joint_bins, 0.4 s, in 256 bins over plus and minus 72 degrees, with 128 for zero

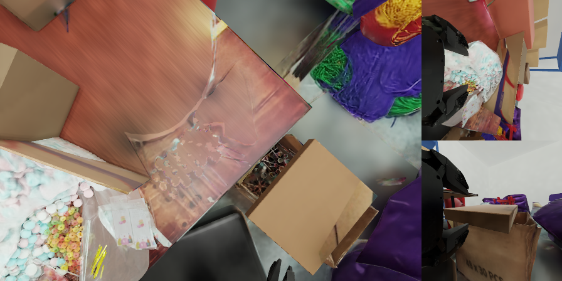R joints 51 -9 25 -74 -152 -23 88, -40 -340 -114, 73 -67 -14, -10 9 -99, 82. L joints 25 26 74 -151 8 75 -87, 268 442 269, 76 -33 -57, -39 -92 2, 82. Camera 433 -155 841, 2 -9 -100, -36 -93 8

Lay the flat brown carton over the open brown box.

141 123 132 104 129 116 127 254 128 128 128 128 128 128 128 255
